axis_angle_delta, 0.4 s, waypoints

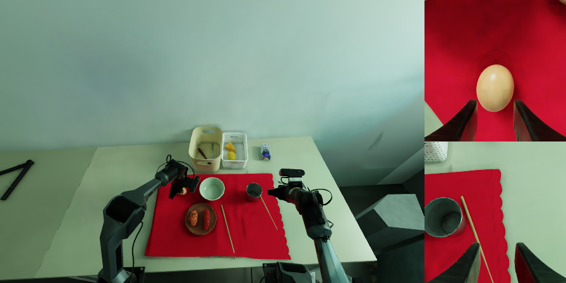R 265 -336 217, 56 -7 -83, -14 -99 0, 31. L 381 120 73, 15 9 -98, -91 41 -10, 33. Camera -76 -53 920, 67 0 -75, -3 -100 -3

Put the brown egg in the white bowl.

right position: 0.0 0.0 0.0; rotation: 0.32 0.21 -0.92 0.1; gripper: 3.2
left position: 0.7 0.1 -4.7; rotation: -0.92 0.13 -0.36 0.7; gripper: 6.1
